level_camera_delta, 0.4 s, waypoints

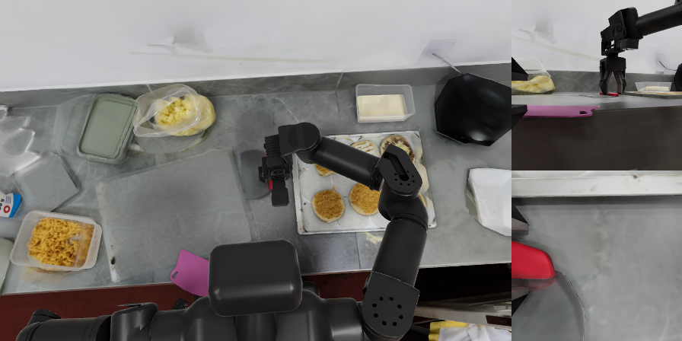R 53 1228 369, 1 100 0, -100 1 -9, 52. L -218 1216 -12, 41 1 91, -1 100 -1, 23. Camera 1245, -1 95 30, 100 1 0

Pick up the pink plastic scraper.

R501477499500500500501 L500500500500500500501
